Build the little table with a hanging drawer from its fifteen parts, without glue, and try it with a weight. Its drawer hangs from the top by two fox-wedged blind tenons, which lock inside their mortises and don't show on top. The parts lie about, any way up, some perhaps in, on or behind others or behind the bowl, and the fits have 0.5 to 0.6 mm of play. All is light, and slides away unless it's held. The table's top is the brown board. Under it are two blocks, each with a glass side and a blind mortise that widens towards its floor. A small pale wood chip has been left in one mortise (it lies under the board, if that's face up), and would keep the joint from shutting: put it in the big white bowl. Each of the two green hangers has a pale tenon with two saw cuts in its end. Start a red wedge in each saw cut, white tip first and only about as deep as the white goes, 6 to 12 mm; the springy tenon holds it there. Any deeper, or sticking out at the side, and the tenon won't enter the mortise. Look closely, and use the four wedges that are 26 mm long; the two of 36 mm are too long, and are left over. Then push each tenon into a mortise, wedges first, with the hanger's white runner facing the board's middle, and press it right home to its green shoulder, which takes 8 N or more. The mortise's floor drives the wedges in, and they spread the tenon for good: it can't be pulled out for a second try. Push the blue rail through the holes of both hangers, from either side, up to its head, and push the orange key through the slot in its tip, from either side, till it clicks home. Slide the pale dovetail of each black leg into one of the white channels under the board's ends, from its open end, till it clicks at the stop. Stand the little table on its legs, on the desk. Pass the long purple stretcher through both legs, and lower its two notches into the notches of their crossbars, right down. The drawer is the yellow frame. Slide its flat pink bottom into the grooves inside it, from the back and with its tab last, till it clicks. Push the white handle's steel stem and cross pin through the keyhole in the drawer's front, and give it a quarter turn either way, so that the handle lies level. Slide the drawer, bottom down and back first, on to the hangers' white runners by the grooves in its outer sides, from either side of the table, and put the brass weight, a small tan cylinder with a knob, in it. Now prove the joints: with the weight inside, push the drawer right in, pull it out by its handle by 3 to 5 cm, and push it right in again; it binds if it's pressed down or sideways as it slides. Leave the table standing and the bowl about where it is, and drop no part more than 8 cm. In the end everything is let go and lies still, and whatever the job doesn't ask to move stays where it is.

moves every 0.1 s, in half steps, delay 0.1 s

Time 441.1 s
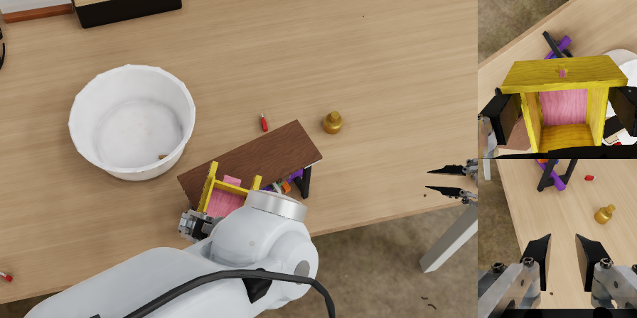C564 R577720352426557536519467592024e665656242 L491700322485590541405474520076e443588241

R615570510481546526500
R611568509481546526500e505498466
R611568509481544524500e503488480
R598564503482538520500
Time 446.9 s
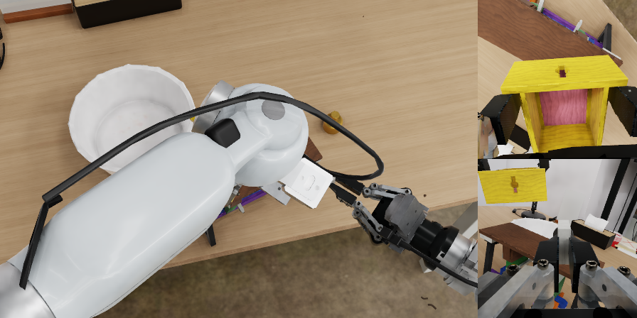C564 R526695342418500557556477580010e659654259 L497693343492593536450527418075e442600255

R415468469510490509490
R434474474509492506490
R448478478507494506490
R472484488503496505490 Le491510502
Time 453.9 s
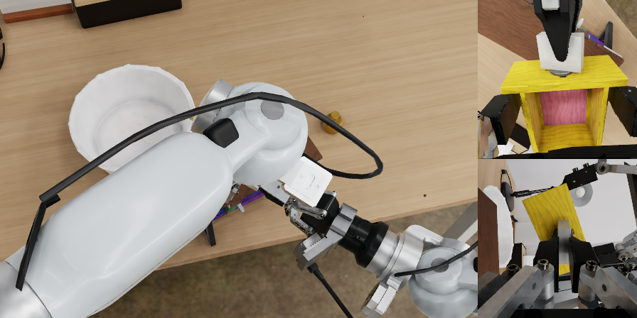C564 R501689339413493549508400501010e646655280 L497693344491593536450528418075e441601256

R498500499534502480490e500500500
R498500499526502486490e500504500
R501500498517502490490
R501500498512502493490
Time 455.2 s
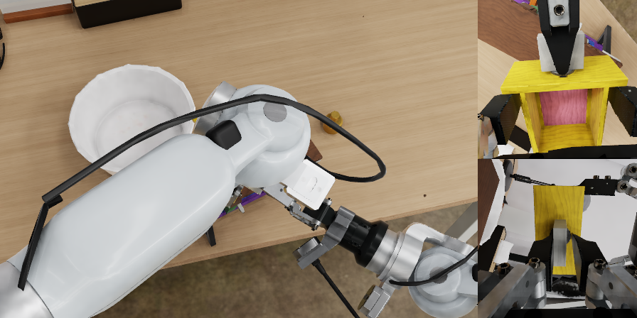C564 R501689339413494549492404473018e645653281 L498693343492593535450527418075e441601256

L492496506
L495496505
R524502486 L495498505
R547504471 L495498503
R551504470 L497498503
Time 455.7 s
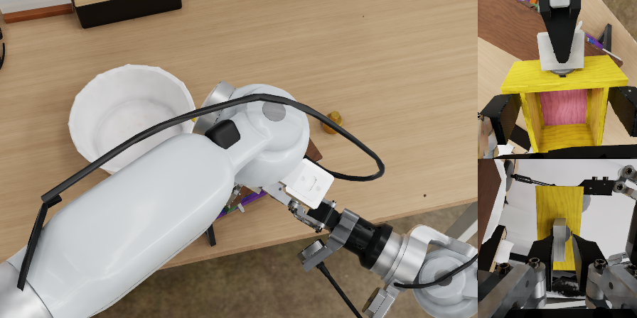C564 R504689337413494549491404473018e647653278 L497693343492593536450527418075e441601256

R540502473
R523500485
R508500494
R499498496
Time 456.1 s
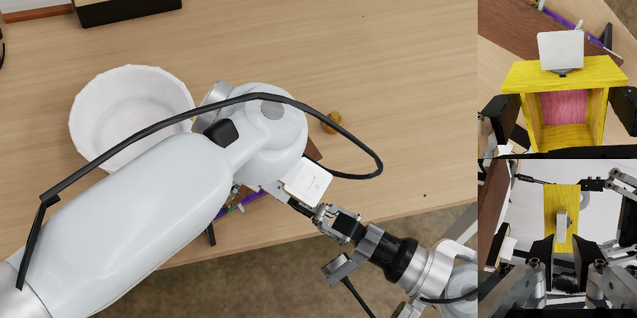C564 R511690334413494549491404474018e653653270 L497693344492593536450527418075e441601256

hold
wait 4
R511498507487502494540
R520496511474504489540
R527484513465504484540
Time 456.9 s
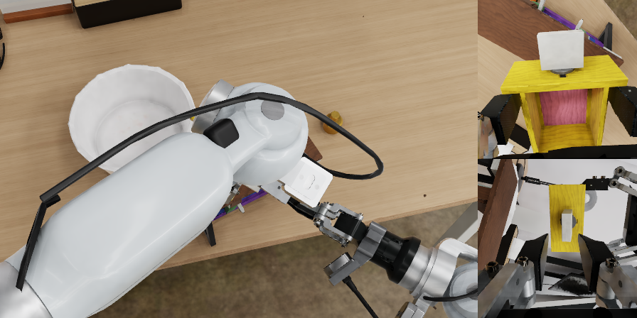C564 R512691334414501550488403481039e655653267 L497693344492593536450527418075e441601256

R529482514455504482540
R532474519455506482540
R530472518456504480526
R527478524456504480511
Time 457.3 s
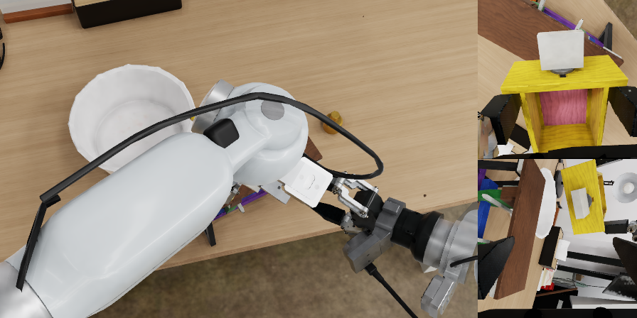C564 R519692336418532547473405517093e659650259 L497693344492593536450527418075e441601256

R526482534458506481500
R515494537456506478500
R510500542454508478500e456468571
R502510548454508478500e443470584
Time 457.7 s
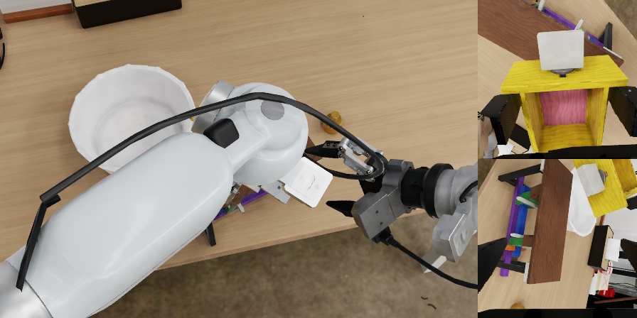C564 R523692340427559534460423550099e654643266 L497693344492593536450527418075e441601256

R493524550451506481500
R486538552450506478500 L520514480497510497490
R482544559450510478500 L541526461493520494490
R476548558450510478500 L559540441490530499490
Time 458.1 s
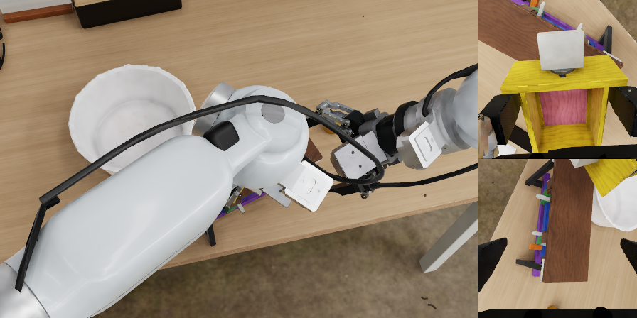C564 R521696348439578511452453574099e639636283 L499694342494593535447527420075e441602256

R478552558450508478500 L568546431486538505490e505520520
R482546553458508481500 L574542424487542511490e516518525
R485542550465508484500 L574536422489542511490
R488532536472508488500 L566548429489540511490
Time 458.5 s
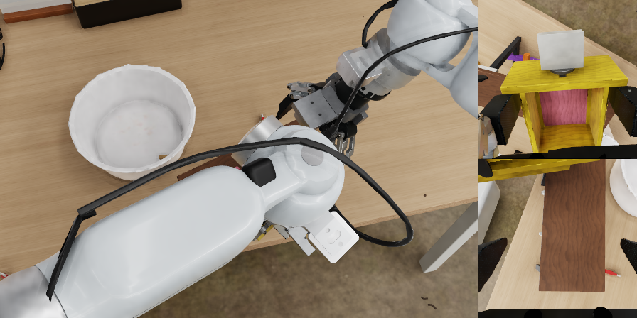C564 R516704356451586485450487586099e615633300 L512702329498596528426518435075e443605260

R490528530480506491500 L554566438489536511490
R497518518489504495500 L535590462485522509490
R498514508 L519602484484510506490e523568556
R502510499 L501596504488502505490e513576551
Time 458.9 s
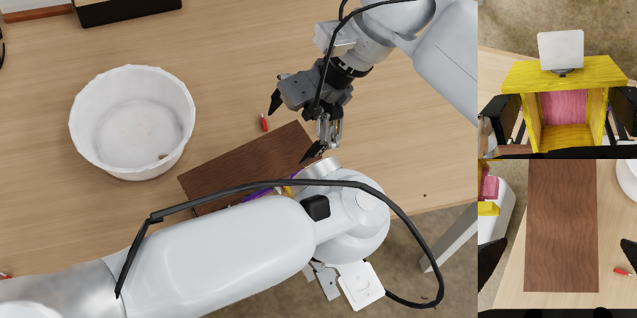C564 R515707361456587477452499588099e602636305 L522716319496598521413507451075e450608266

R499510496e494488498 L500586506491500504490
R499510496e492484498 L498564506495500505490
R502504501 L498548506498500506490
L499524504e503530513
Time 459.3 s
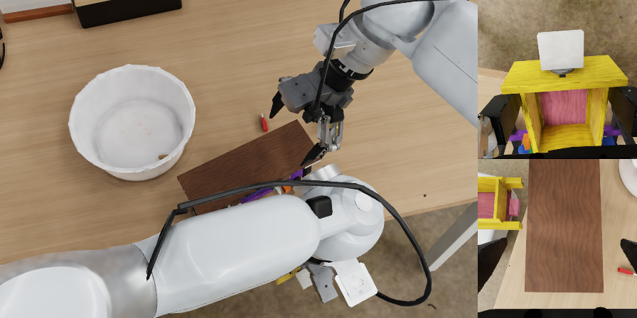C564 R515709361456586476453500588099e601635305 L521731320492598516413501452076e453619273

L500510500e492524508
hold
hold
hold
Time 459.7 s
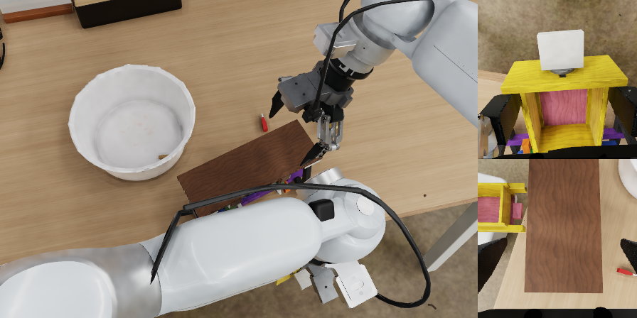C564 R515709361456586476453500588099e601634305 L521733321491598516412500452076e454622275

hold
hold
hold
R489520495
R480538491
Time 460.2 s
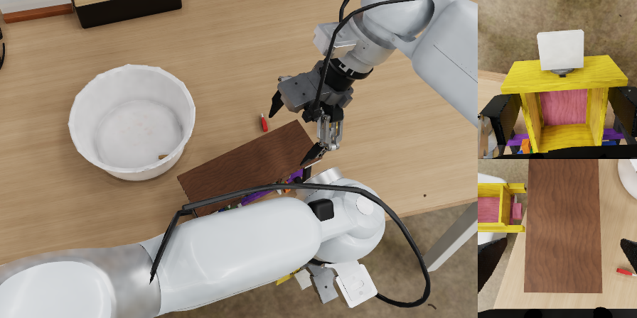C564 R514709361455586477453499588099e600634305 L521733321491598516413500452076e454623275

R478550482
R483554479
R490540483
R495528486
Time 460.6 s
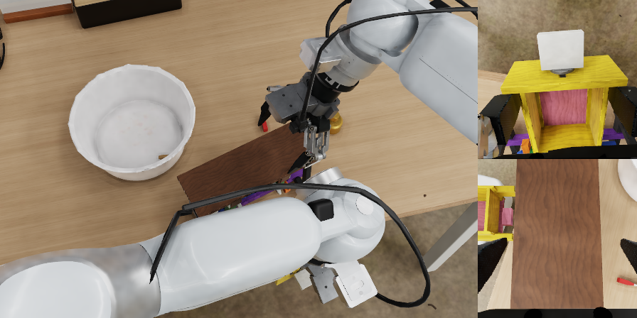C564 R510715360455586477453499588099e599636306 L521733321491598516413500452076e454623275

R498520491e494494500
R500518492e492492500
R503508497501498498460
R501500498500498500460
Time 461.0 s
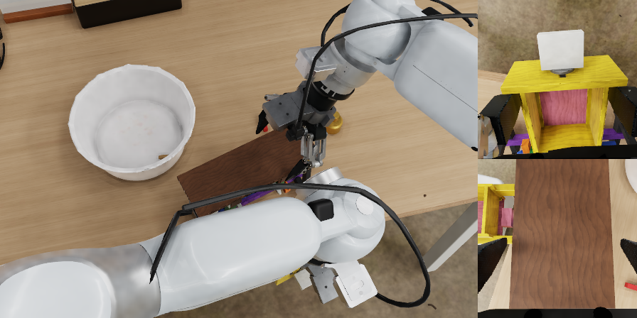C564 R510718359455586476453500588094e598636306 L521733321491598516413500452076e454623275

R499502498500500500460
R501502498500500500460
R501502498500500500460
R502502499500500500460
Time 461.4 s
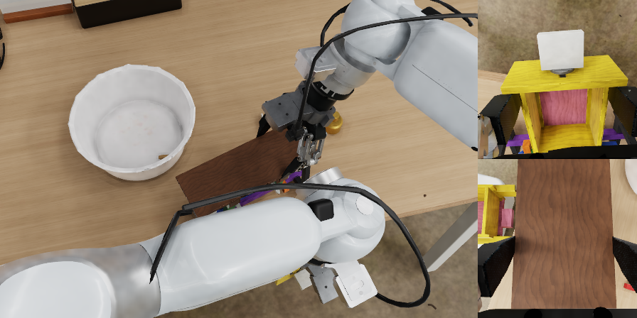C564 R510718358455586476452500588082e598636306 L521733321491598516413500452076e454623275

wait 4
L496500507
L494498515
L491498520
L489500520
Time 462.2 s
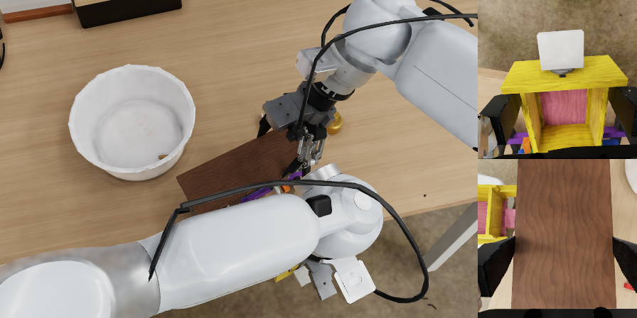C564 R510718358455586476452499588082e599636306 L521733322492598516412501452076e453623275

L489502518e491520504
L489502518e490522506
L494502515
L494498515
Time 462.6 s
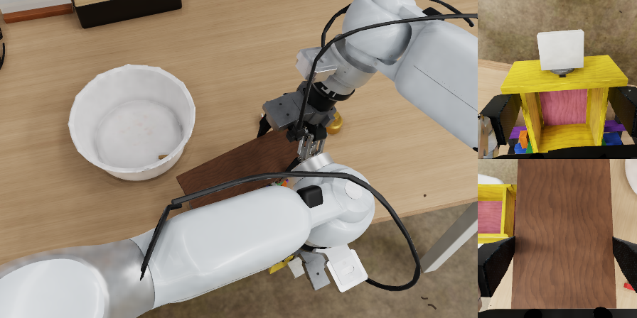C564 R510718358455586476452499588082e599636306 L519733326491598516413500452076e452626276

L494498513
L493500513
L492500514
L493500513
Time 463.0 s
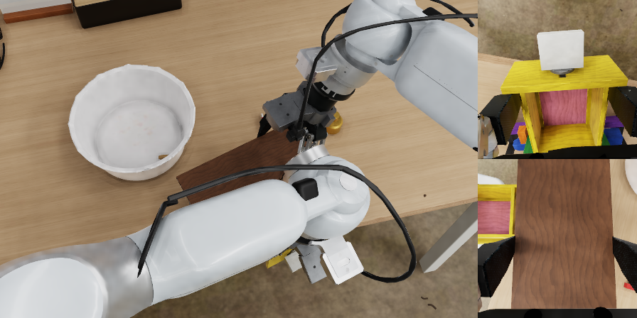C564 R510718358455586476452499588082e599636306 L518733328492598516412500452076e452626276

L496500507
L499500504
hold
hold
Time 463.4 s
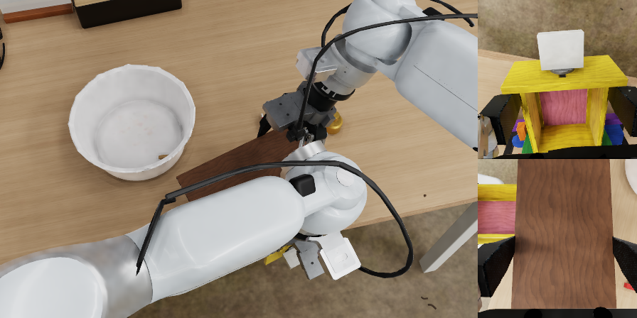C564 R510718358455586476452499588082e599636306 L517733329492598516413500451076e452626276

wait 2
L495500511
L489500520
L488500522498498499490
L489500518
L490500516
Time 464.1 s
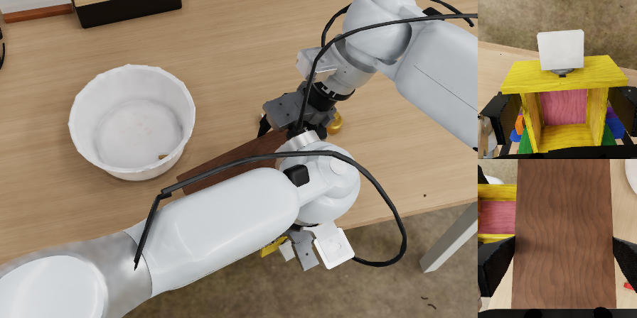C564 R510718358455586476452499588082e599636306 L515733333492598516413500451076e452627276

L494500507
L496500507
L493500511
L493502513e493514502
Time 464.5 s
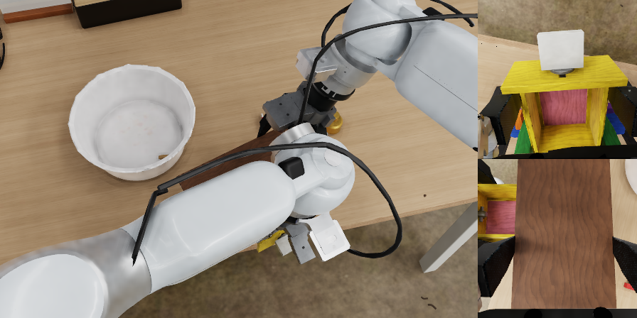C564 R510718358455586476452499588082e599636306 L514733335492598515413500451076e451628276

L493502511e493514502
L499500504
hold
hold
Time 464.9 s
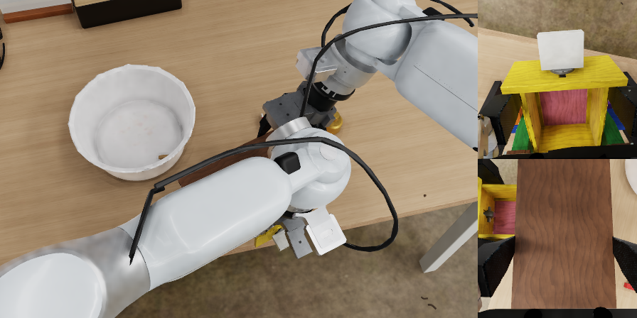C564 R510718358455586476452499588082e599636306 L513733337491598515413500451076e451629276

hold
R500500500500500500514 L498500499500500500514
R500500500500500500514 L498500499500500500514
R499500502500500500512 L500500500500500500512
R497496503
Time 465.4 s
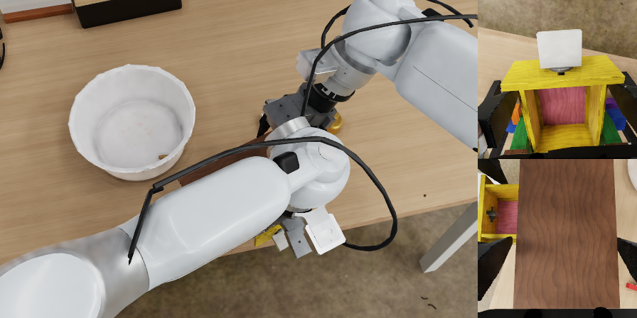C564 R510718358456586476452500588093e599636306 L513733337492598515413500451086e451629276

R497496503
R497498503
R497498503
R510476509 L503474495
R524452512 L504448491
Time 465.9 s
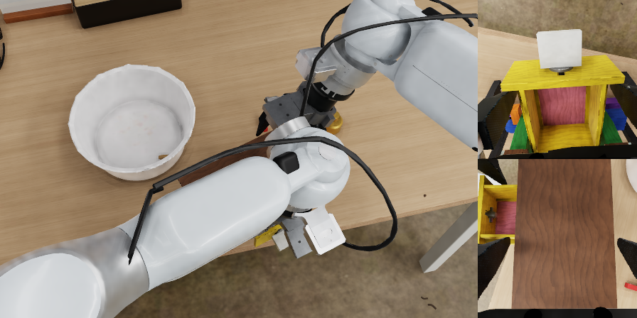C564 R510718358456586476452500588095e599635306 L513732336491598515413500451088e451629276

R524442519 L508440494
R522446520 L506450493
R511470511 L503474495
R504484507 L501490498
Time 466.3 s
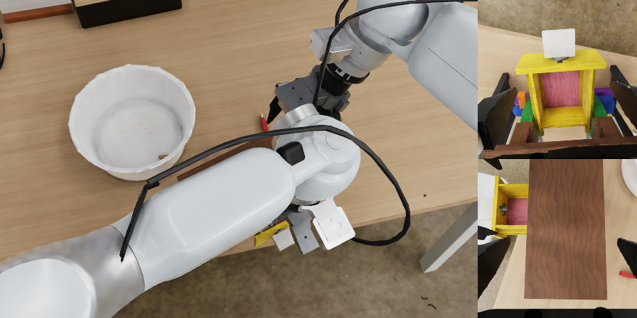C564 R514710360456586476452500588095e599633305 L514723335491598515413500451088e450624274

R501492502
R501492502
R501494502
hold
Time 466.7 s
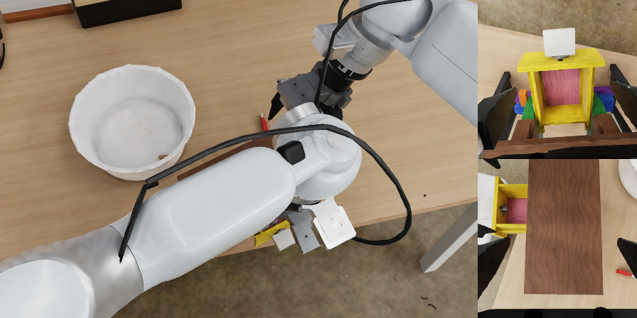C564 R515709361456586476452500588095e600632305 L514722335491598515413500451088e450624274

hold
hold
hold
R523494514499508504460 L498490485501490488512
R546490529498516508460 L496478468505482474512
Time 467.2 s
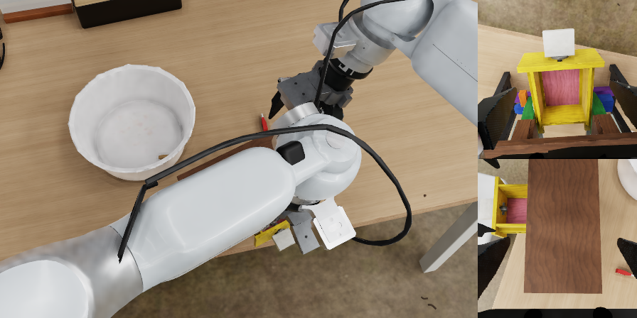C564 R515708361455586476453500588090e601632304 L514722334493599515414502450090e448624273

R565494542499524510460 L488466474503470464509
R567498543499526512466 L487464478499460458500
R566516538496528514477 L478466498497454458500
R563534537496530514489 L476470506495452457500
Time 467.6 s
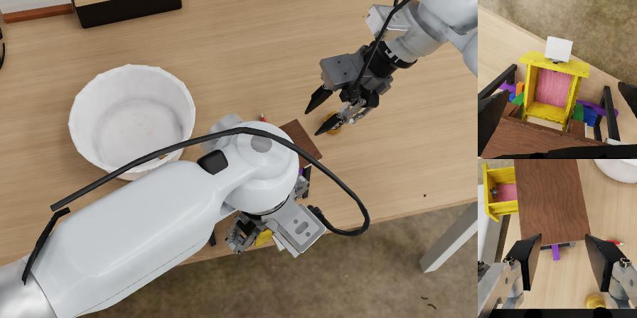C564 R528705370444582485469496595038e612634301 L511715330515597517432523430100e431626264

R562554531496532514500 L471472515493450457500
R561558528496532514500 L469476517490452458500
R559560526494530513500 L466480520486450459500
R557558527494530513500 L465484522484450459500
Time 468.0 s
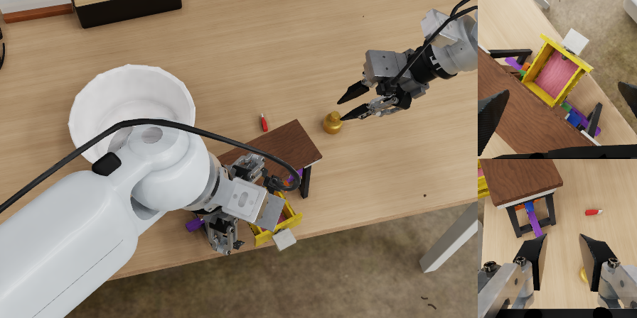C564 R541712380434575500493494600031e624641297 L506709333538590520471532410100e415634253

R550564530494530515500 L461488531482450458500
R544570530494530515500 L458492534480450458500
R529578530495528511500 L457498538480450459500
R517578531496524509500 L455502538482452460500
